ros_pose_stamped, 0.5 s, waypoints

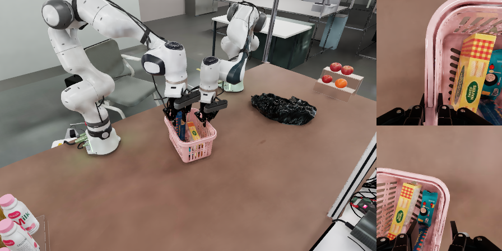R 333 -262 243, 0 5 -100, -7 -100 -5, 50. L 319 -74 131, 0 -2 -100, -25 -97 2, 17. Camera 1045 -793 886, -62 51 -60, 64 77 0
right_pose: {position: {x: 0.3331, y: -0.2624, z: 0.2430}, orientation: {x: -0.999, y: 0.037, z: 0.002, w: 0.024}}
right_gripper: {position: 0.0496}
left_pose: {position: {x: 0.3191, y: -0.0744, z: 0.1309}, orientation: {x: 0.992, y: -0.125, z: 0.002, w: 0.010}}
left_gripper: {position: 0.0175}

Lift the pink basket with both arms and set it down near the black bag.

right_pose: {position: {x: 0.3059, y: -0.2365, z: 0.2099}, orientation: {x: -0.998, y: 0.058, z: -0.001, w: 0.038}}
right_gripper: {position: 0.0497}
left_pose: {position: {x: 0.3287, y: -0.0453, z: 0.1324}, orientation: {x: 0.998, y: -0.058, z: -0.005, w: 0.038}}
left_gripper: {position: 0.0001}
